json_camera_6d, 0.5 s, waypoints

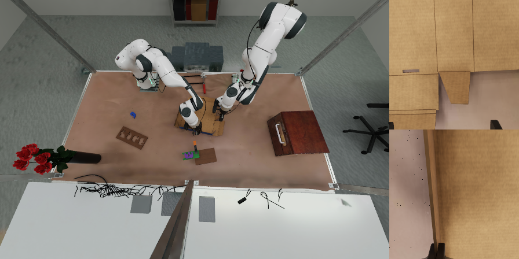R 58 16 1060, 32 37 87, 27 -92 29, 4. L 239 -124 1047, -1 31 95, 25 -92 30, 88. Camera 1063, -1 -31 -95
{"right": {"position": [0.058, 0.016, 1.060], "rotation": [-0.908, -0.138, 0.396, 0.266, -0.920, 0.289], "gripper": 0.004}, "left": {"position": [0.239, -0.124, 1.047], "rotation": [-0.967, -0.243, 0.070, 0.253, -0.919, 0.302], "gripper": 0.088}}

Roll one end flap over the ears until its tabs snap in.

{"right": {"position": [0.060, 0.020, 1.090], "rotation": [-0.912, -0.136, 0.387, 0.262, -0.920, 0.292], "gripper": 0.000}, "left": {"position": [0.236, -0.126, 1.044], "rotation": [-0.965, -0.259, 0.047, 0.261, -0.918, 0.298], "gripper": 0.088}}
